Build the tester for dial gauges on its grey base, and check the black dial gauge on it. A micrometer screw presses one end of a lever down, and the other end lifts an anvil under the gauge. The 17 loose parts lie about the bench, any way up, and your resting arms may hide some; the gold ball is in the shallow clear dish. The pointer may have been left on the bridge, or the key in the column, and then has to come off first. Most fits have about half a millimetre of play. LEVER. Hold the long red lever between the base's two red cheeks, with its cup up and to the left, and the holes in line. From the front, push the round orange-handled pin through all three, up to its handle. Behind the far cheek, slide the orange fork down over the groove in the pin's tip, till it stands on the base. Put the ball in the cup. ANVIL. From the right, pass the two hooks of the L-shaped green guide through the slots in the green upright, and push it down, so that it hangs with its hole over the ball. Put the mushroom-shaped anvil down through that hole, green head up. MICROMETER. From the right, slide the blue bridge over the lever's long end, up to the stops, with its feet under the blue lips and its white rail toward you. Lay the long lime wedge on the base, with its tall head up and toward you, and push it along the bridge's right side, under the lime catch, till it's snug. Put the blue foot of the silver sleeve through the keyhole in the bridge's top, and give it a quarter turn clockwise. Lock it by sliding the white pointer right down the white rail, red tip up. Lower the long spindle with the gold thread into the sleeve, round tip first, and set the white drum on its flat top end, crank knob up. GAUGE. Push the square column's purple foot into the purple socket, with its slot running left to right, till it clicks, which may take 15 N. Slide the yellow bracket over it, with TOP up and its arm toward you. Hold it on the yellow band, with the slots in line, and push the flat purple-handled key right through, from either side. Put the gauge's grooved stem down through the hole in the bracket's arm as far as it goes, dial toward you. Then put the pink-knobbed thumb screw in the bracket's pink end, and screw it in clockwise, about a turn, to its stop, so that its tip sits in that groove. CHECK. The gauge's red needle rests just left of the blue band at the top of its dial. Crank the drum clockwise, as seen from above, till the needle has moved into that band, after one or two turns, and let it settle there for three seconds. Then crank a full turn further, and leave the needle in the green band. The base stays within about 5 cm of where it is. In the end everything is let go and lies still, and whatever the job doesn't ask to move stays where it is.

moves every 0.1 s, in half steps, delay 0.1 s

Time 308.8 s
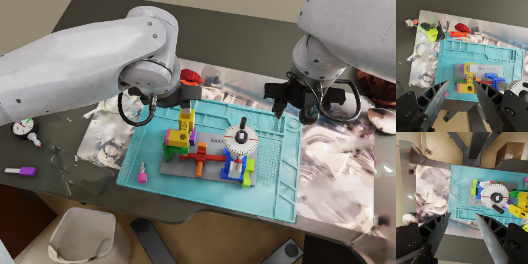C562 R545642333500600502401500513046e560537268 L483650345503597525599500489047e413580291

R425500514 L429512512e458498461
R447502509 L447508507
R447502509e482516517 L448508507
R437500513498500500500e480520519 L439512510
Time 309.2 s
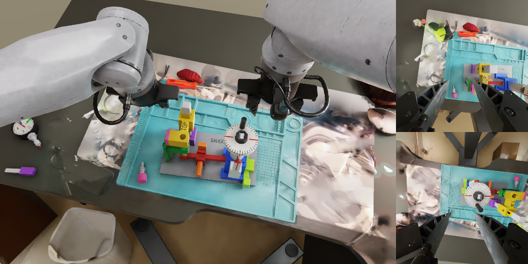C562 R534642335501600502401501512046e554539271 L472652347503597525599499489047e406581285

R421500513 L427516510
R447502509 L448512507
R447510509 L448510507
R439516512e488534528 L439512508
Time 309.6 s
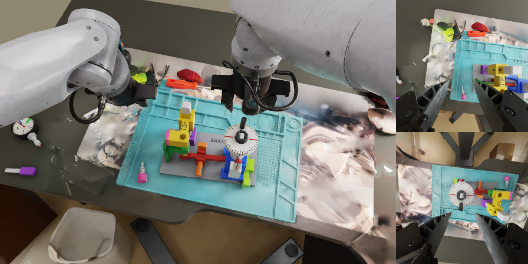C562 R522642337500600501401500513046e549543274 L461654349504597525599499488047e401583280

R425522512e489544534 L423516511
R444518506 L448512507
R450526505 L448512507
R447536509 L441512508
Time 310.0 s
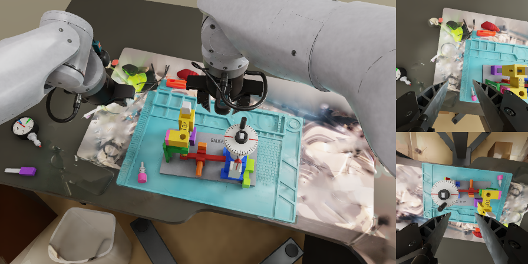C562 R511646340500600501401500513046e546550279 L449657351504597525599499488047e397585275

R439544508e482558533 L429514510
R454534504e496552529 L448510507
R458530502497502505500 L459508508
R464526505 L463506507
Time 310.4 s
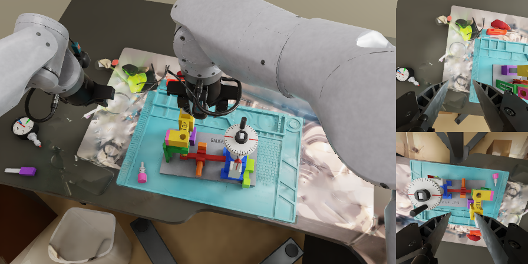C562 R501653341500600501401500513046e543558283 L438659352503597525599500489047e395586271

R464524503 L463504507
R472520502e496538515 L471502506
R478516503e504536516 L476502505
R480514499 L480502503
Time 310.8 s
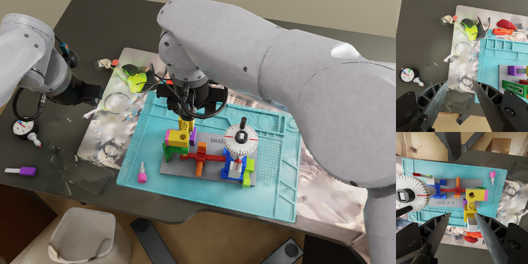C562 R496656342500600501401500513046e540564285 L432661353503597525599500489047e394586270

R486510502 L484502502e497488494
R488508502 L486500504e497486496
R488508502 L486498504
R490506499e503524508 L488498504
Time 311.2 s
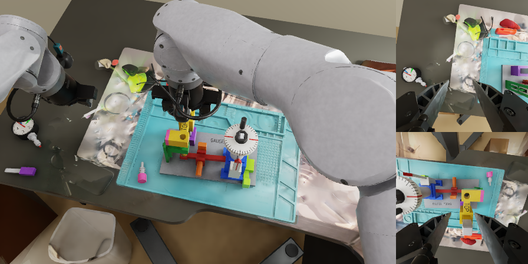C562 R493658343499600501401499513046e540567286 L429661354503597525599499489047e394585269

R490506499e507526509 L488502502
R488508500 L488502502
R494506501 L494502499
hold
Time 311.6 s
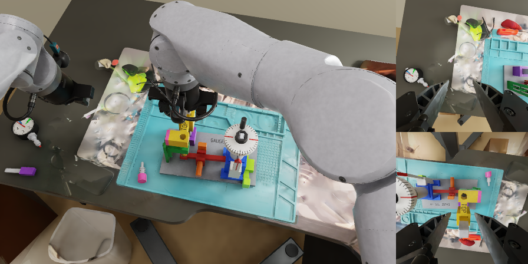C562 R492659343499600500401499513046e540570287 L428661354503597525599499489047e394585269

hold
hold
R498518500498500500489
R500534500498502500489
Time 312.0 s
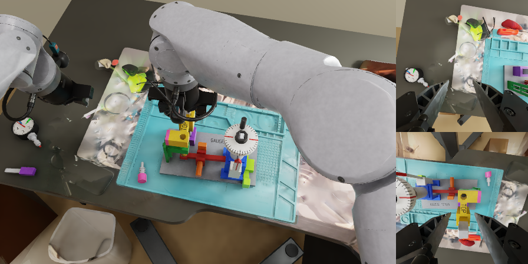C562 R492660343499600500401499513043e540571288 L427661354503597525599499489047e394585268

R500540500498502500493
R502528500
R500522500e511524507
R500520500e513526508
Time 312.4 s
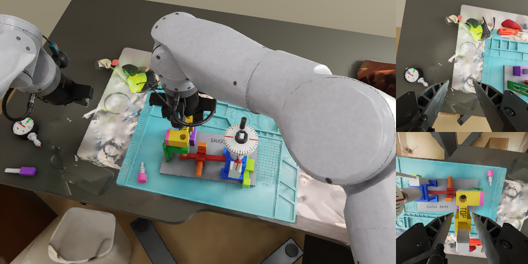C562 R492666343500600500401500513036e540575288 L427661354503597525599499489047e394585268

R497520496
R500516498
R500512500
R502512500
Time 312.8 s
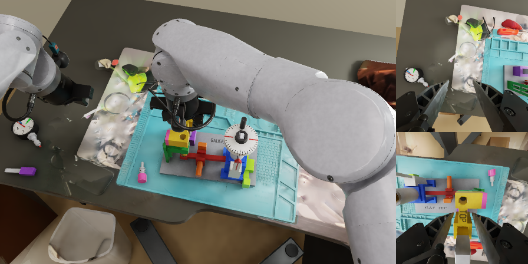C562 R491669343499600499401499514036e541579289 L427661354503597525599499489047e394585268

R502512500
R502512500e509518505
R500510500e511520505
R498506498499502504464
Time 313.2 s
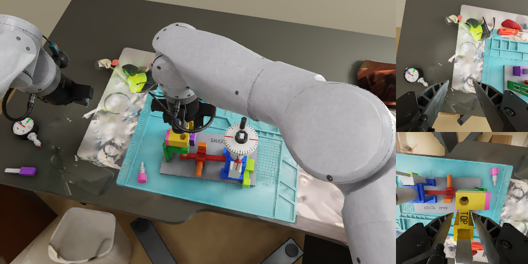C562 R492671343499600500401500513036e541581290 L427661354503597525599499489047e394585268

R500502500498502502464
R502500500498500500478
R502502500500500500484
R500502500500500500484
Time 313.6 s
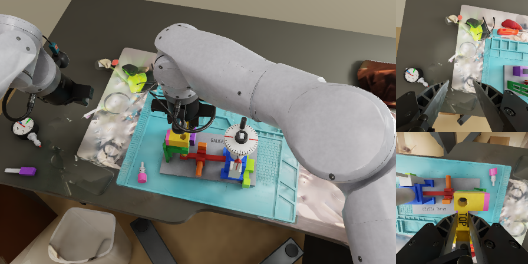C562 R491671343498600499401499514016e542582290 L427661354503597525599499489047e394585268

R500500500500500500484
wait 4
R500492500
R500482498504500497490
R500474498
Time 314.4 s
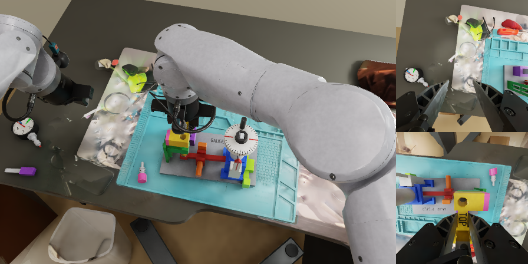C562 R492670342499600500401499515016e542581290 L427661354503597525599499489047e394585268

R500470500504500497490
R501476506
R501490504e508500501
R501496504e508504503
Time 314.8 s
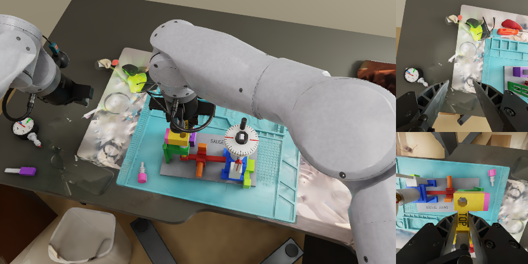C562 R492667342501600501401500514016e543579290 L427661354503597525599499489047e394585268

R501496504
R501496504
R501496504
R501496504
R501496504
R500498502 L489510491505486503500
L479520483509470505500
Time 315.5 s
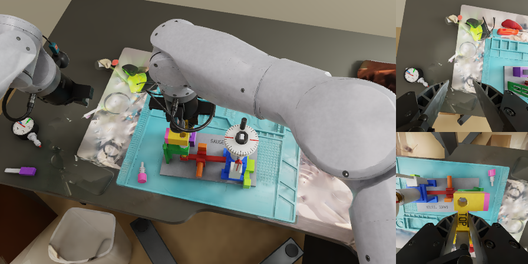C562 R492667342500600501401500514016e543579290 L427662354501596527600500494047e393586267

L476528473507466507500
L476530473505466507500
L478530471505466507500
L478530471507466507500
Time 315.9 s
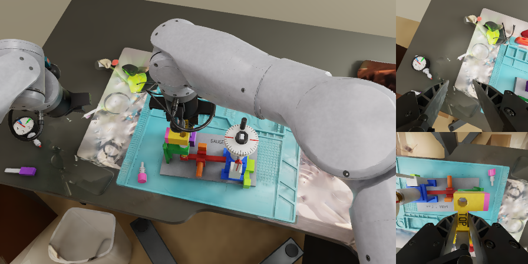C562 R492667342500600501401500515016e543579290 L421667350489594532598505520047e391587263

L478530471507466507500
L476530471505466507500
L476530473505466507500
L478530473507466507500
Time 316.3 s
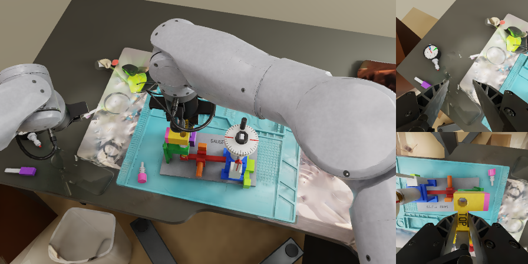C562 R492667342500600501401500515016e543579290 L416672345475591533589508545047e391589262

L478530471507466507500
L478530471505466507500
L478530473505466507500
L478530475505466507500
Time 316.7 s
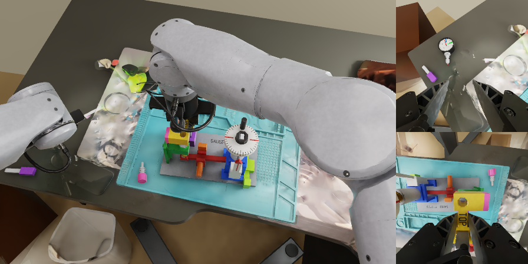C562 R492667342500600501401500515016e543579290 L411677340463588531574508567047e391589263

L478530473505466507500
L476528473505466507500
L474530473505466507500
L474530473507466509500
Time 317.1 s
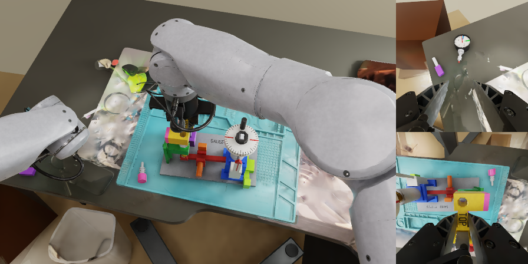C562 R492667342500600501401500515016e543579290 L406682336452584524554507584047e393591267

L474530473505464509500
L476528473505466507500
L477526477505468507500
L481524478505472505500
